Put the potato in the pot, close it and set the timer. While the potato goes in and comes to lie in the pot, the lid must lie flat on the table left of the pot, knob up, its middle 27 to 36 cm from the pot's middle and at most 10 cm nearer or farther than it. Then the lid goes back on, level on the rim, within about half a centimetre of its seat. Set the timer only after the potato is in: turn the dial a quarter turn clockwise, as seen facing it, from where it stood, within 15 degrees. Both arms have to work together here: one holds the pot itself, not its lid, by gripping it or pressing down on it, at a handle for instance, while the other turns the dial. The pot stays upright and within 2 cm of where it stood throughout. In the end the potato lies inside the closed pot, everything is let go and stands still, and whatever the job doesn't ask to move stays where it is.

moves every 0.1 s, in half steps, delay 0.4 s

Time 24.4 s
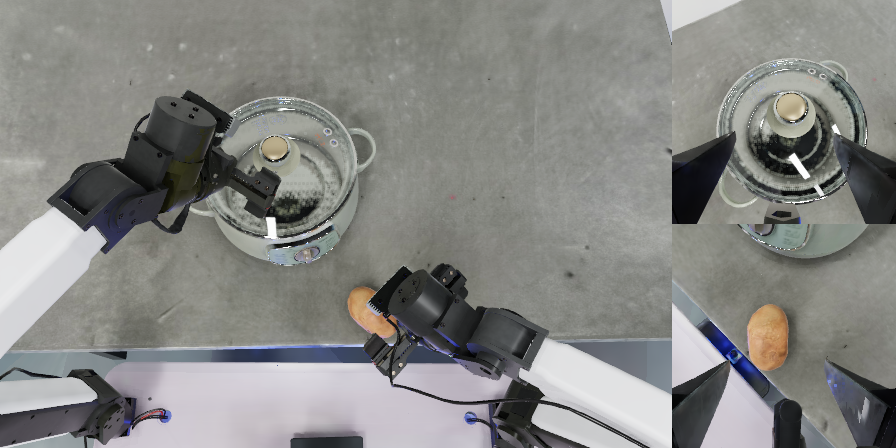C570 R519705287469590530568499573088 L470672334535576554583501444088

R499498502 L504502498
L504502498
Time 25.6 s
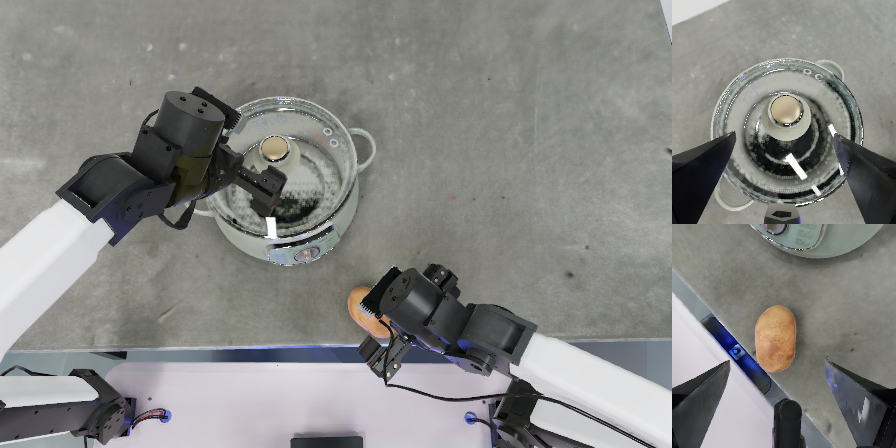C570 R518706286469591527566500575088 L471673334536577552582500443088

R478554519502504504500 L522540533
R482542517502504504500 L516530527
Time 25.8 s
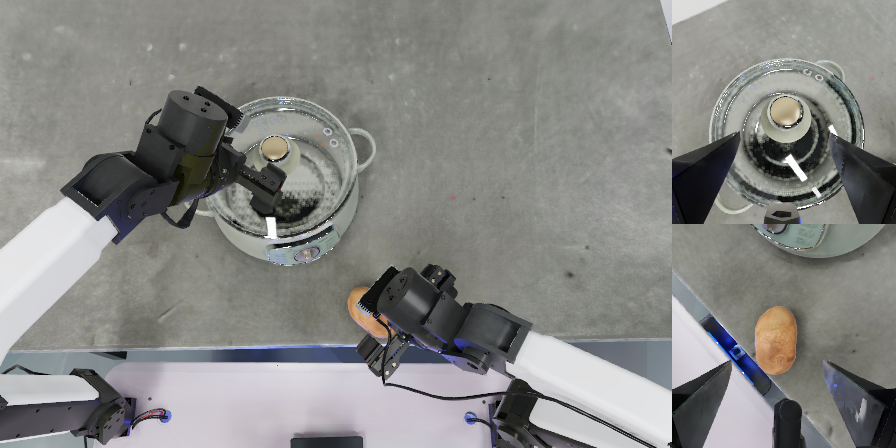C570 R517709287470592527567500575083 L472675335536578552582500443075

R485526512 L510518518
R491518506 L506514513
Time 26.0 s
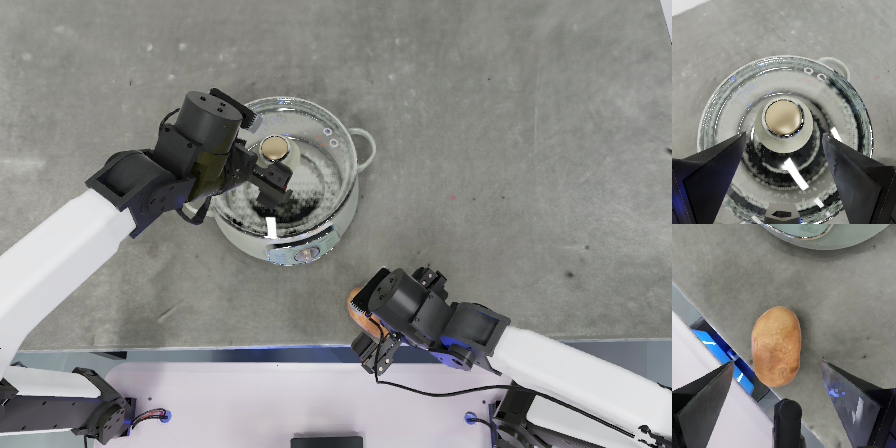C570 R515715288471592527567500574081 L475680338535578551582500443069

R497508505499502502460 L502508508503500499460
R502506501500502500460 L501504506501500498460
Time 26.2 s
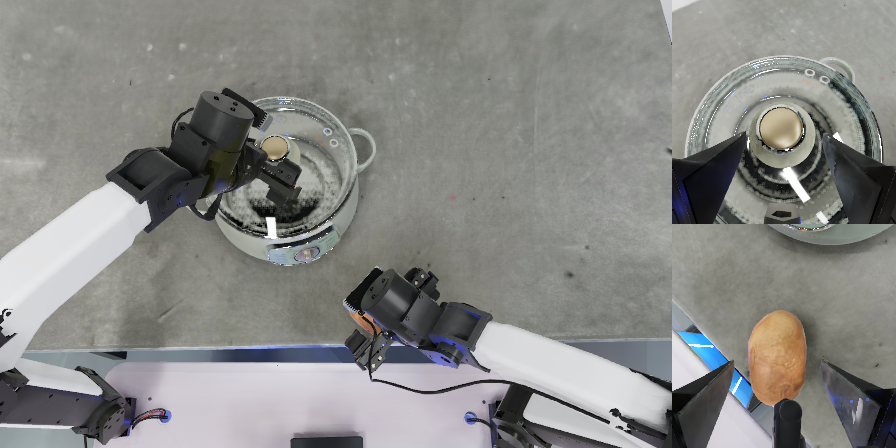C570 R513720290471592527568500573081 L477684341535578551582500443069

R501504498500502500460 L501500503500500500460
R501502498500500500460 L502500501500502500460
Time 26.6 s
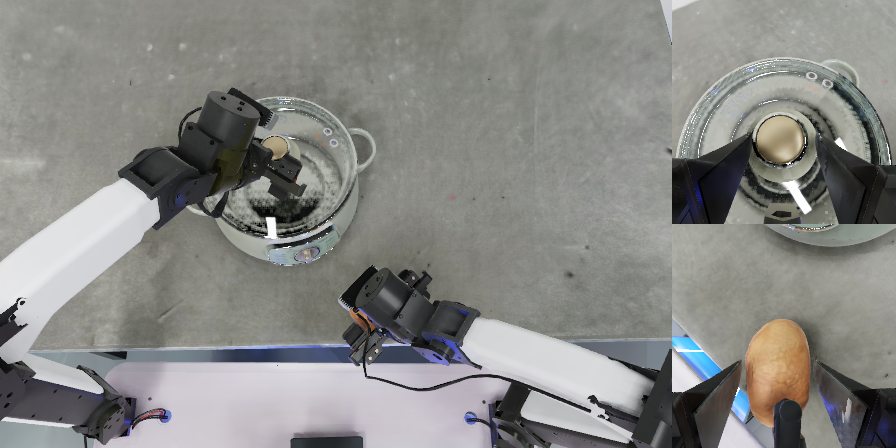C570 R512723291470591528569500573060 L478686342536578552582500443050

R501502498500500500460
R500492500 L500496500
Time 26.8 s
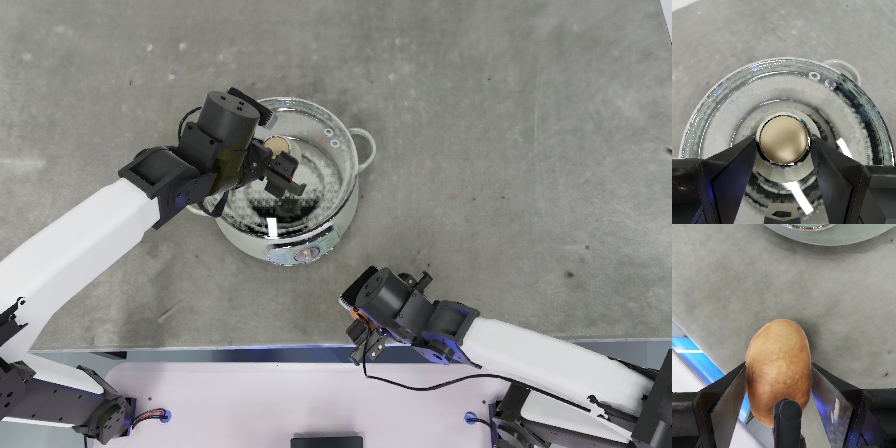C570 R512723291470591528569500572053 L478686343536578552582500443045

R500482500 L500494500
R500454500500502500490 L500488500
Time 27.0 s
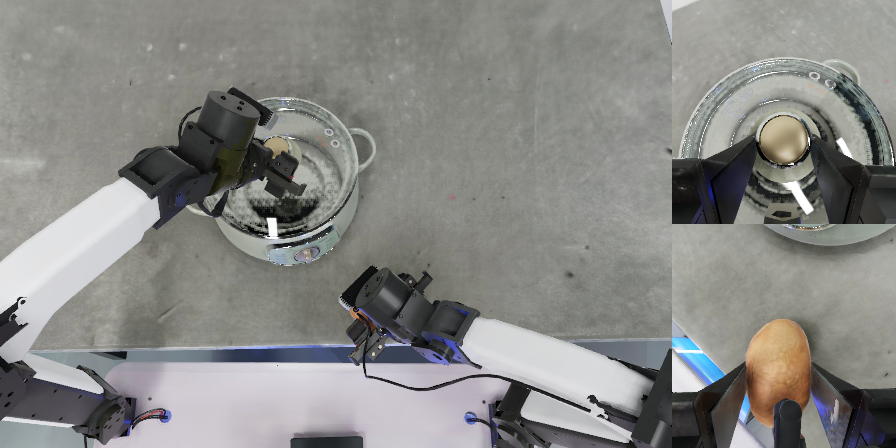C570 R512723291470591528569500572052 L478686343536578552582500443045

R500430500 L500482500
R503444499 L500482500
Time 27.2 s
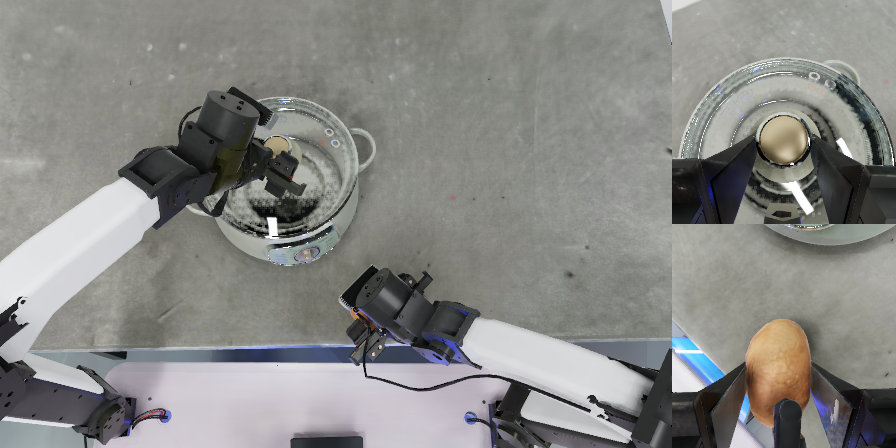C570 R512723291470591528569500572052 L478686343536578552582500443045

R505446496499504497490 L502474504
R505440496 L505468503
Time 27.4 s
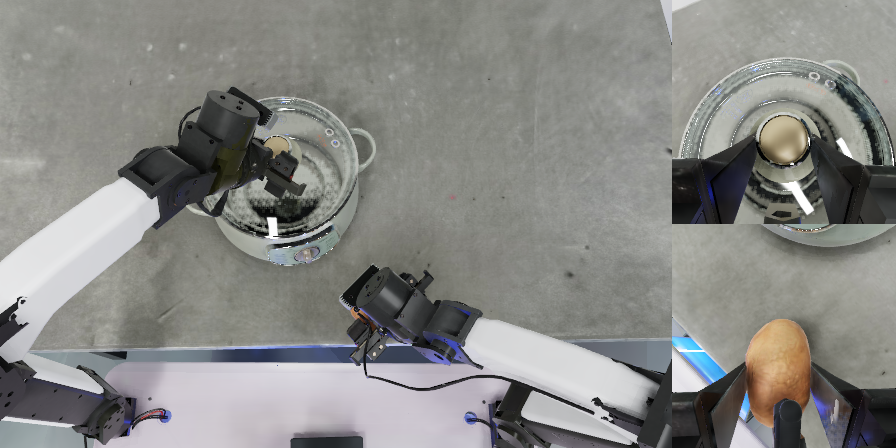C570 R512721291470591528569500572052 L478686343536578551582500443045

R502432501 L507464504
R506450499 L507464504505500496490
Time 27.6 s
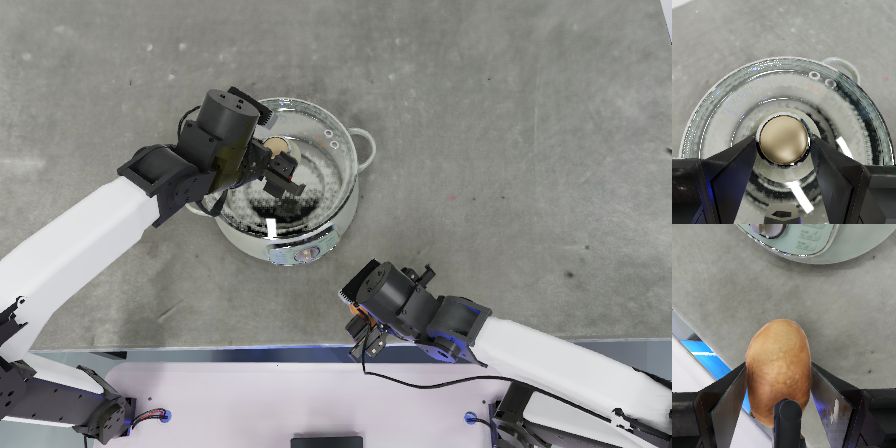C570 R511714291469591529570501572052 L478686342535579551582500442045

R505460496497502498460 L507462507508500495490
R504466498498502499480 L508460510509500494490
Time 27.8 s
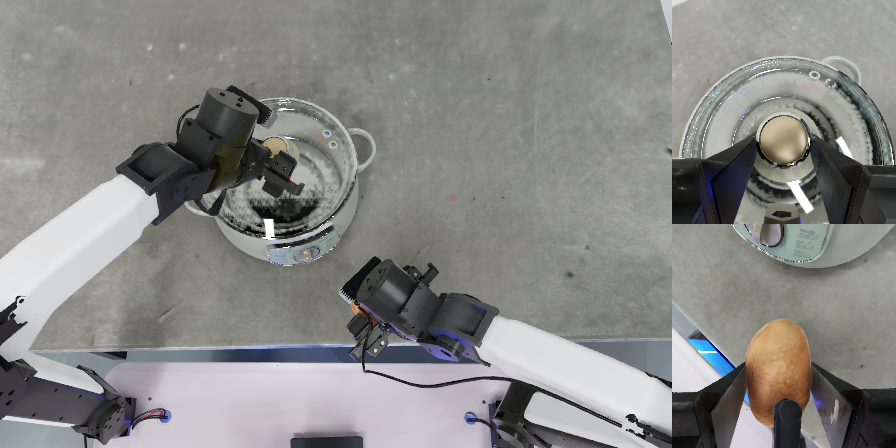C570 R512709291470591529570500571052 L477686342535579550582500443045

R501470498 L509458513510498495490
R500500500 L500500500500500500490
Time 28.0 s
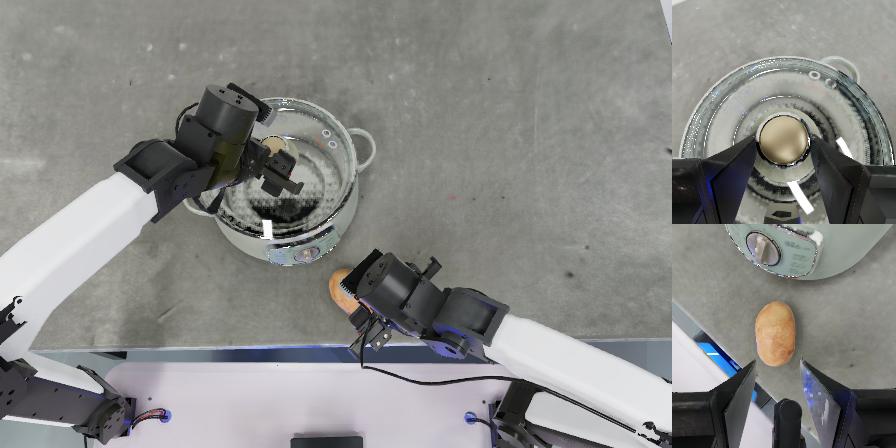C570 R511703291470591530571500571030 L477685342534580549582500442045

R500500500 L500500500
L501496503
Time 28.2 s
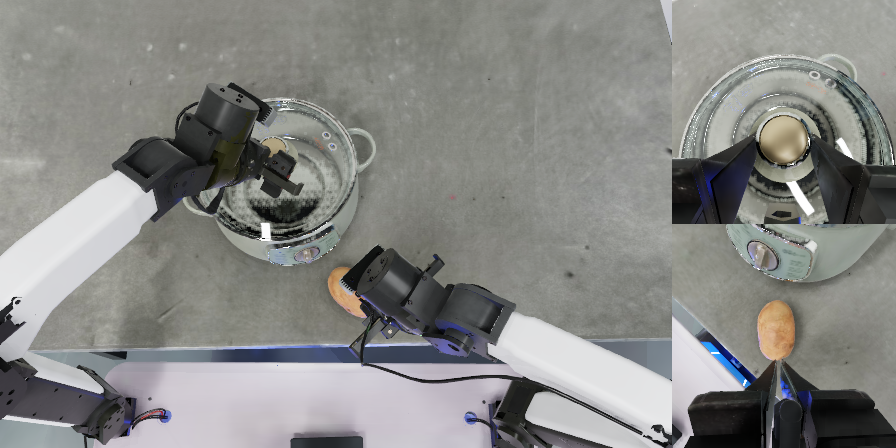C570 R512700291471591529571500570001 L477684341534581548581500442045

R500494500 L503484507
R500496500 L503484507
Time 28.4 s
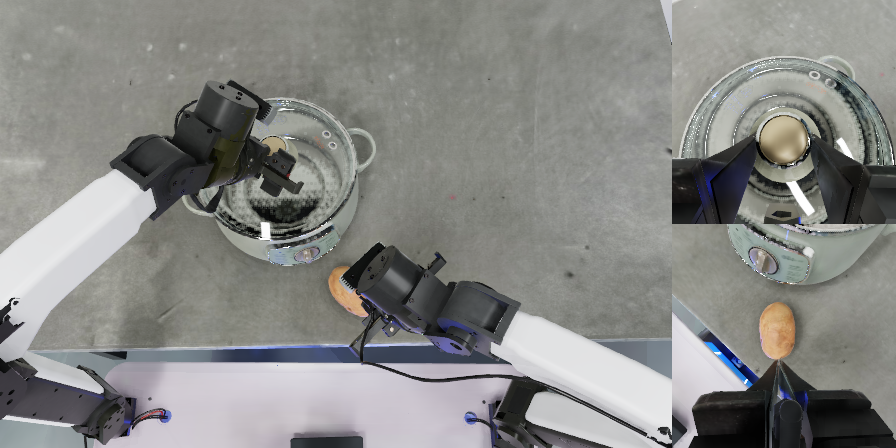C570 R512698291471591529571500570000 L477683341534581547581500442045

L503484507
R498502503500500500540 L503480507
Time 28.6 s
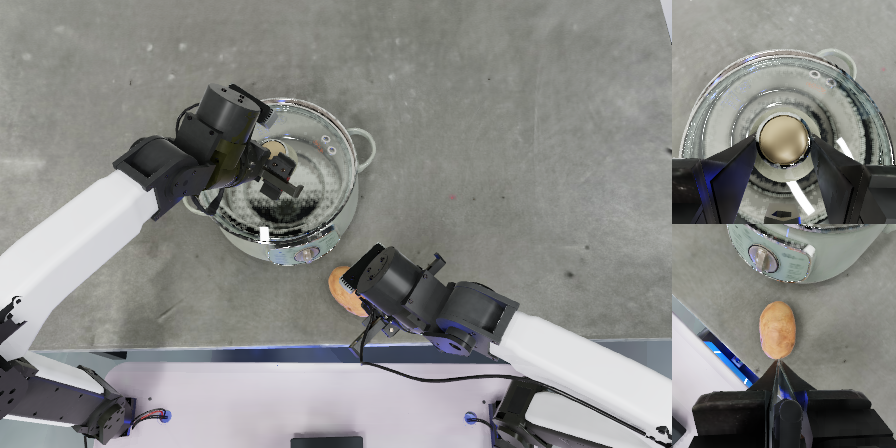C570 R512699291471591529571500570000 L477685340533582546581500442045

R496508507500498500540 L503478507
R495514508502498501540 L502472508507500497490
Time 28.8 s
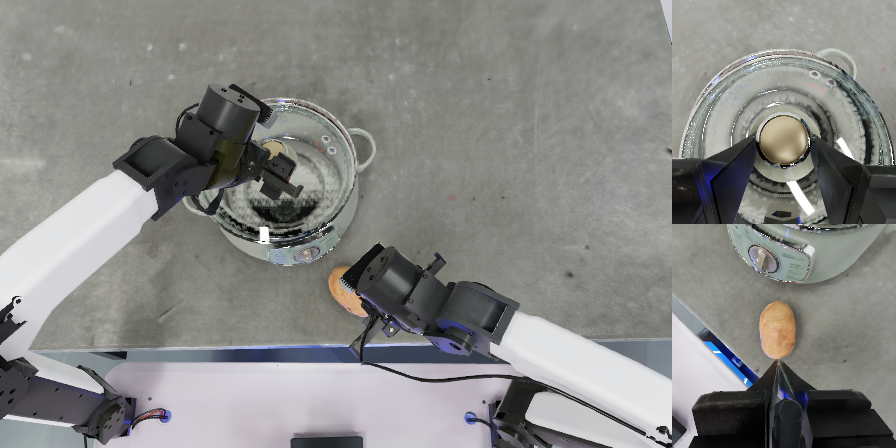C570 R512698291471591529571500570000 L477685340533582546581500442045

R495520508500496500540 L504466509508498495490
R495520508500496500540 L505460510511498493490
R493518507499496502529 L507458511513498491490
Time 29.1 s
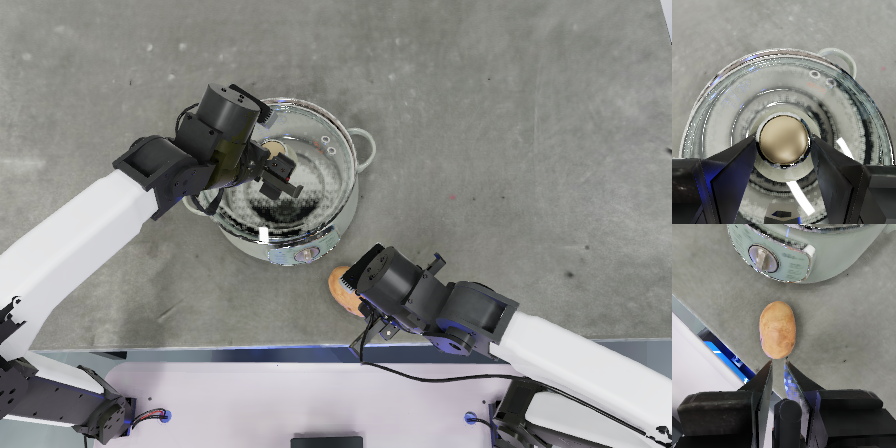C570 R512699291471591529571500570020 L477685340533583546581500442045

R495514504499496502513 L505458510514498492490
R495512504 L504456512514498492490
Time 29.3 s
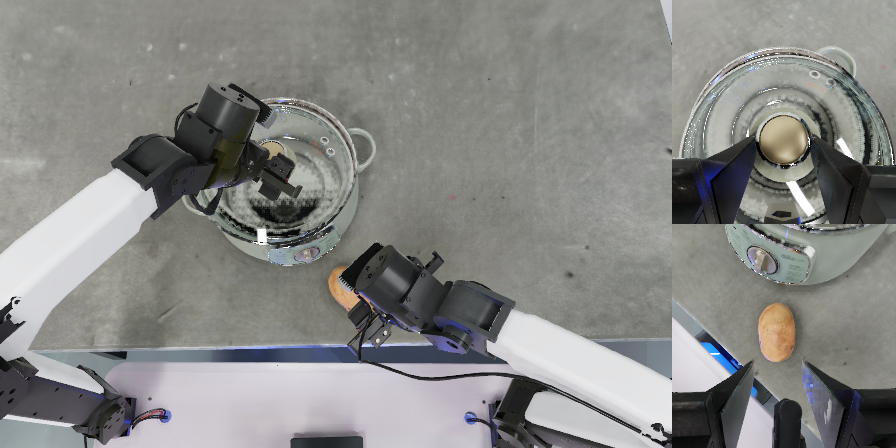C570 R511700292471591529571500570051 L476684339533583545581500442045

R495512504 L506456513515498491490
R495512504 L506458513515496491490
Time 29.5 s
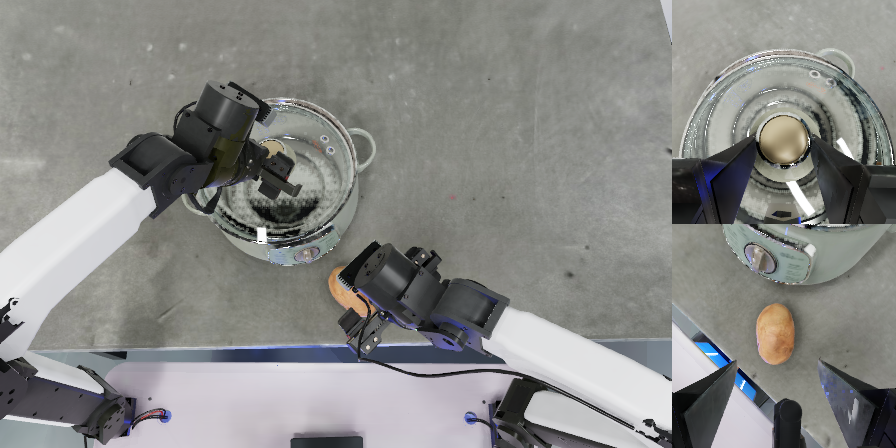C570 R511702293471591529571500571080 L476683339533583545581500442045

R496510502500496500500 L506460513515496491490
R496510502 L506464513514498492490
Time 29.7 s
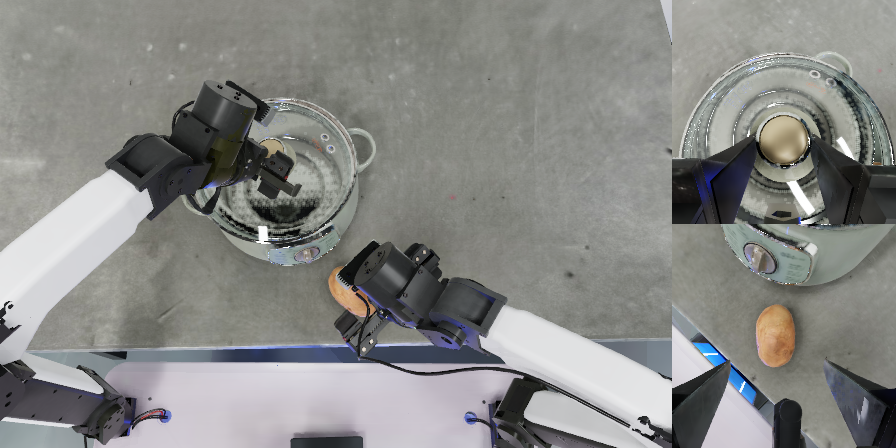C570 R511703293470591529570500571087 L477682339534582546581500441045

R497508501 L504468512513498494490
R498504499 L504472512511498493490
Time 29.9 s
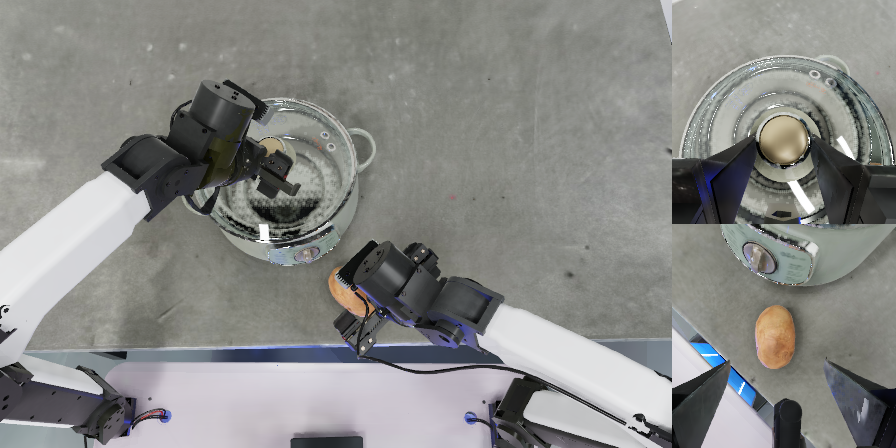C570 R510704294470591529570500571088 L477680339535581547581499442045

L504472512510498495490
L504474512510498495490
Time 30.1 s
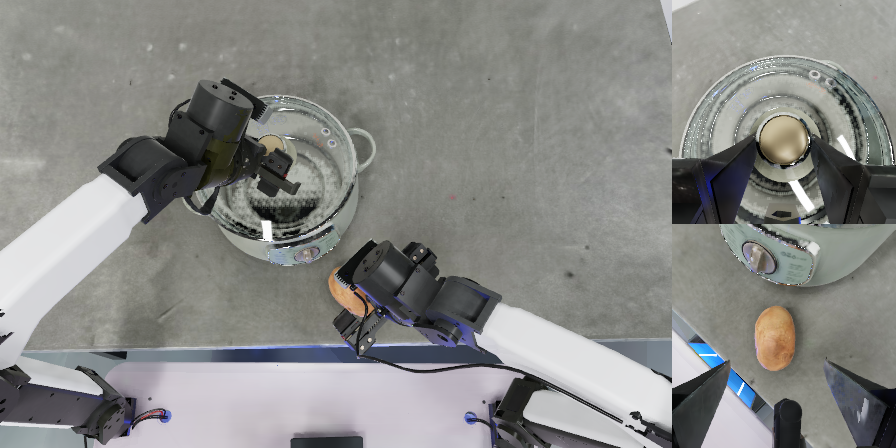C570 R510705294470591529570500572088 L477679339535580549581499442045

L503474514510498495490
L504476512510498495490
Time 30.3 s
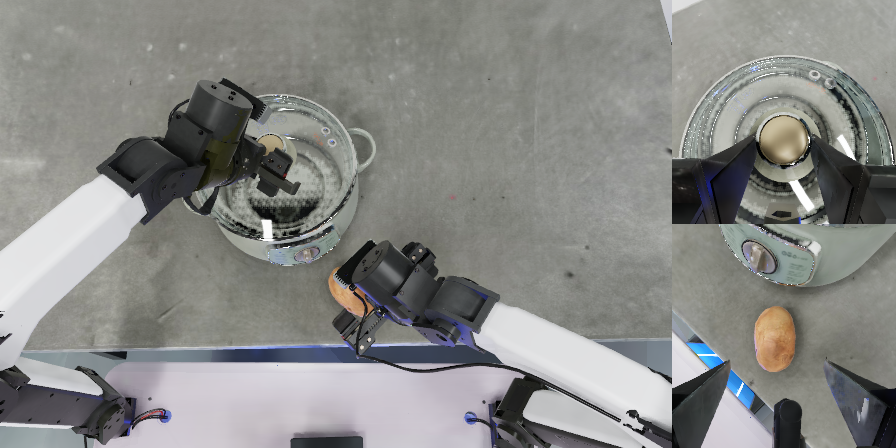C570 R510705295470591529570500572088 L477679339535580549581500442045

L504482509507498497490
L502492504
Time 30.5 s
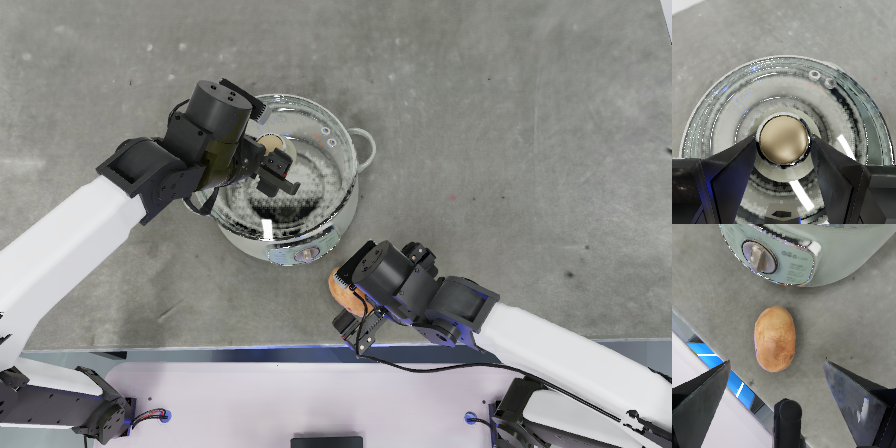C570 R510705294470591529570500572088 L477679339536579549581500442045

hold
hold
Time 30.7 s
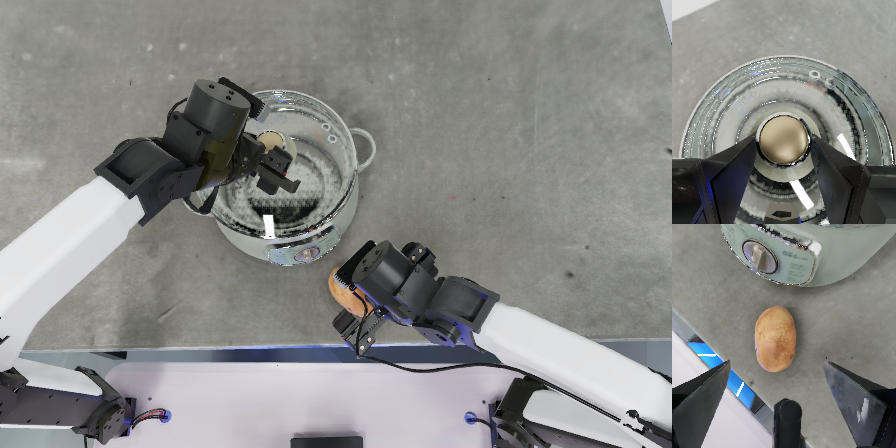C570 R510705294470591529569500572088 L477677340536578551582500442045

hold
R492526509500500500493 L482500498500494500490
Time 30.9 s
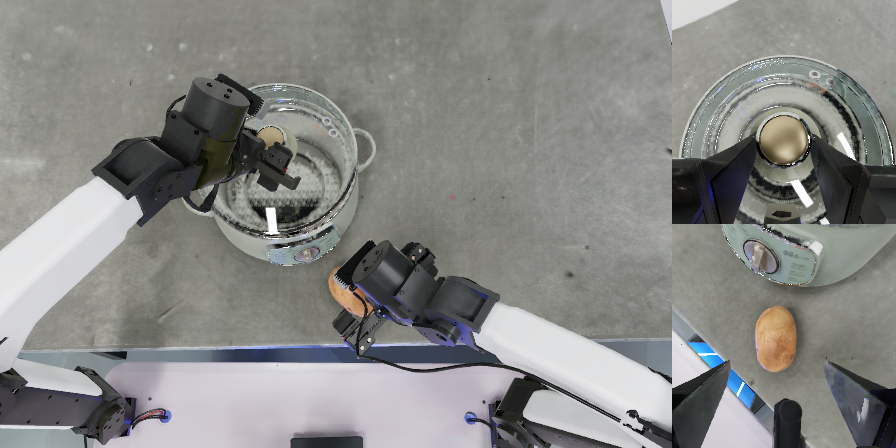C570 R510705294470591529569500572088 L477675341537576553582500443045

R485552516500500500493 L463500495500490500490
R478568519500500500495 L438500494500482500490
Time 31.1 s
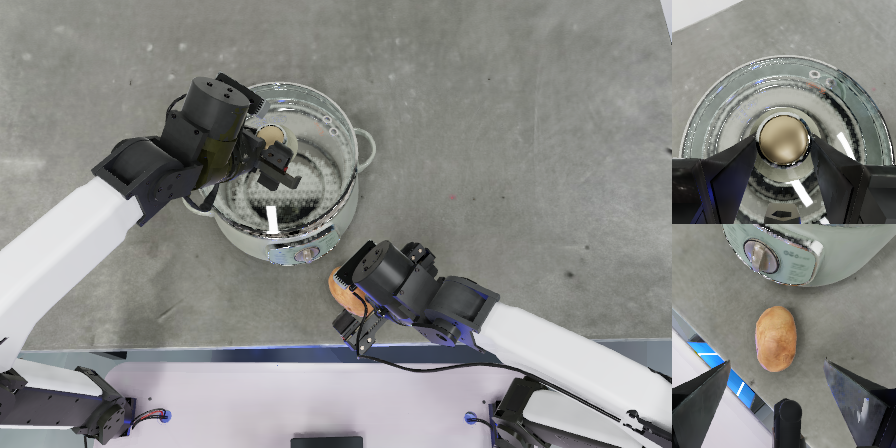C570 R510705294470591529569500572088 L477675341537576553582501443045

R473564523 L424500493499476502490
R477552521 L418502491497474501490
R481538519502502504500 L419504489497476501490
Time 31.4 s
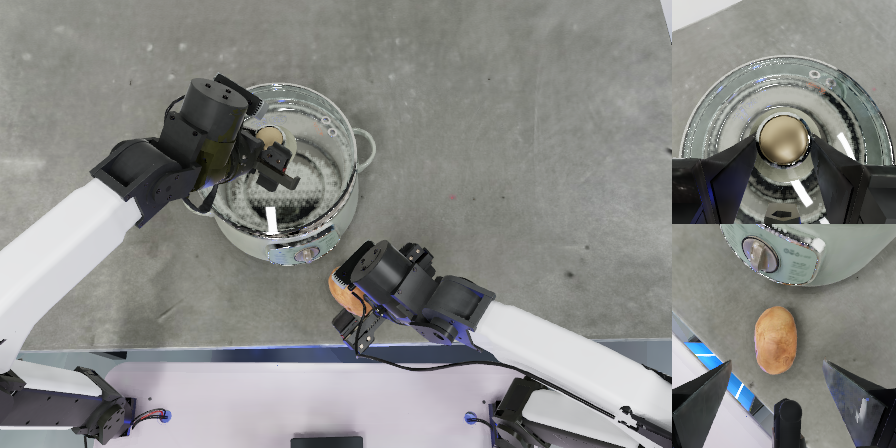C570 R509709295471591528569500572084 L476675340536576554583500444045

R485524512 L420504488497476501490
R490516508 L420504488496476502490
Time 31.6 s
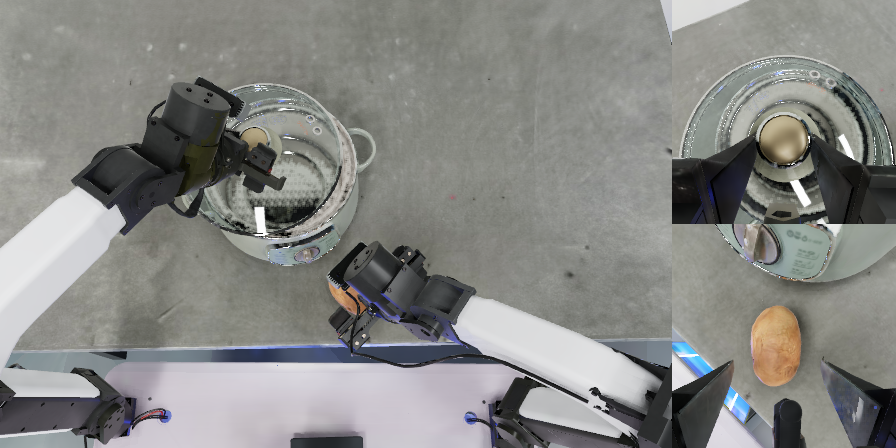C570 R508716297471592528569500572081 L470675340533576556586500449045

R495506504502502501460 L420504488496476502490
R497502501500500500460 L419506487496476502490
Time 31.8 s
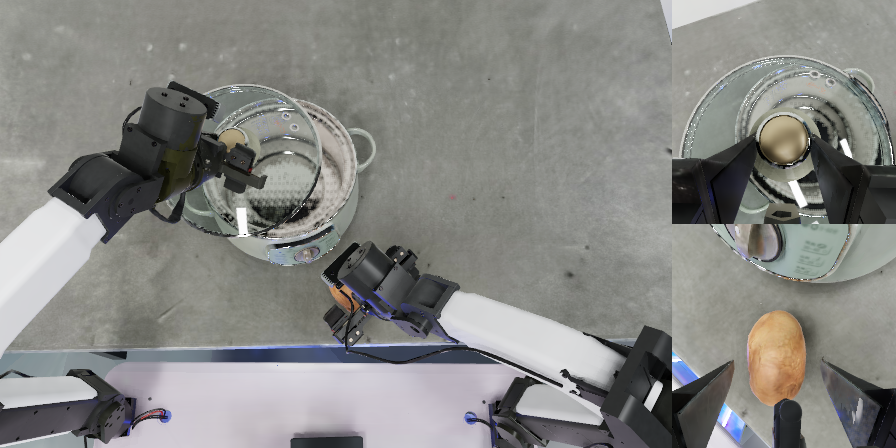C570 R506721298471592528569500572081 L463674339529576559590500456045

R500500500500500500460 L419506487496476502490
R500500500500502500460 L419504487497474501490
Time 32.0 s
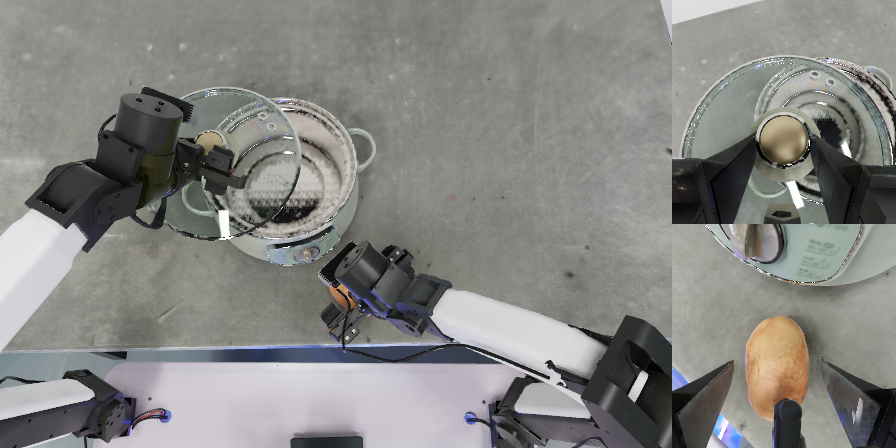C570 R505723299471591528569500572081 L455674338525576560593500463045

R500500500500502500460 L420504488499474502490
R500500500500500500460 L420504488497476501490
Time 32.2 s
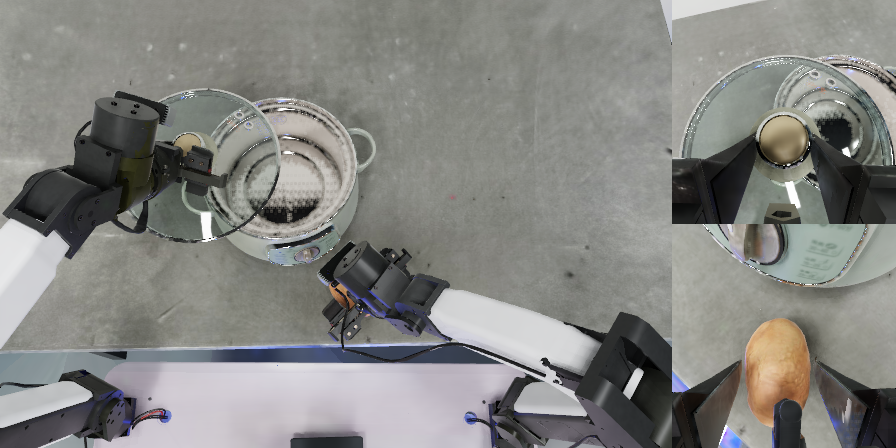C570 R504723300470591529569500572061 L448674337520576562595500470045

L420506488496476502490
L422506484496478502490
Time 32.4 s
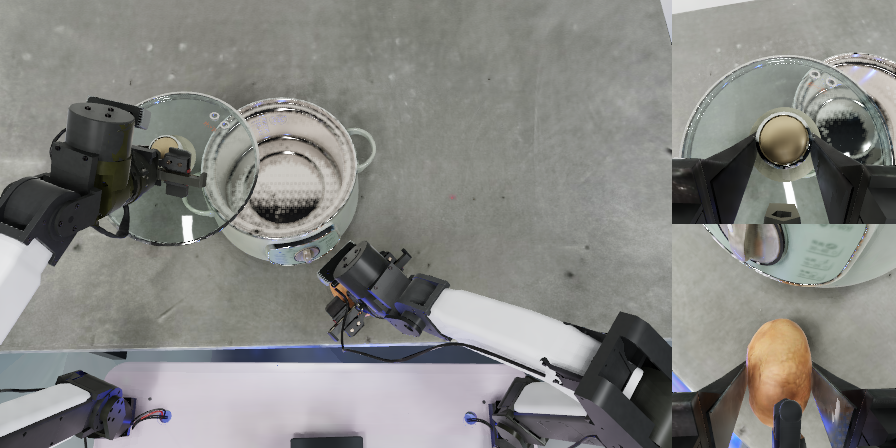C570 R504723300470591529569500572054 L440674336515576563597499478045

L425512484496478502490
L425516484497478501490
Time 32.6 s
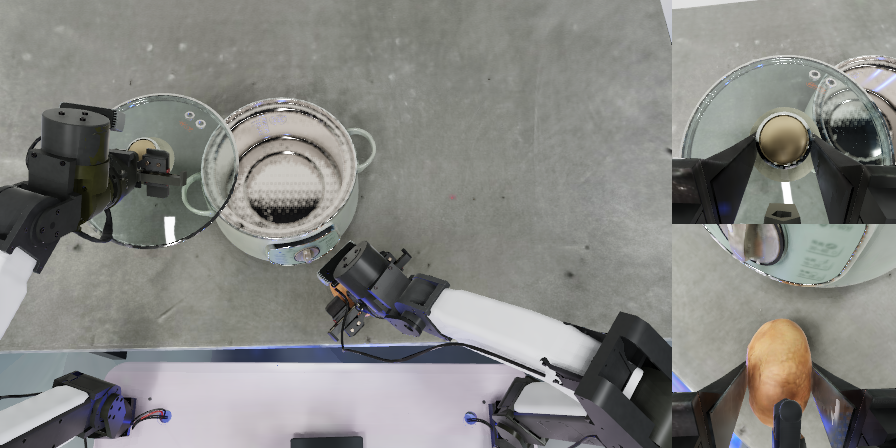C570 R504723300470591529569500572053 L433674335510576564599499486045

L429528486496480500490
L434536489497482501490
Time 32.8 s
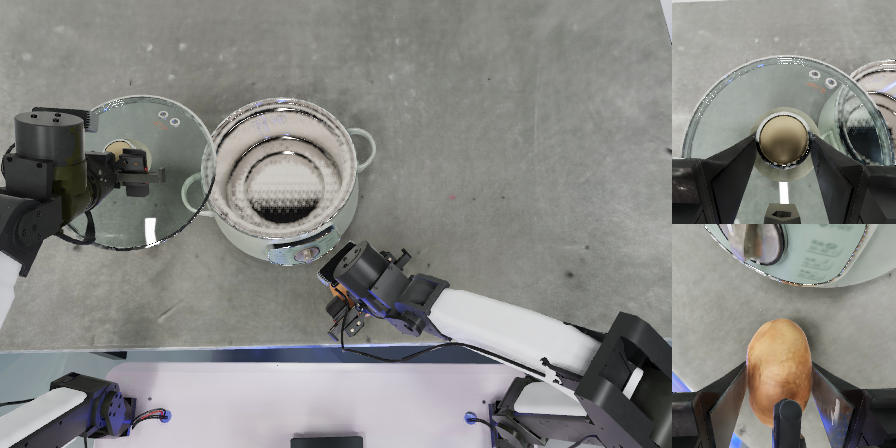C570 R504723300470591529569500572053 L425674334504576564600499495045

L445548494497486501490
L454556495500490500490
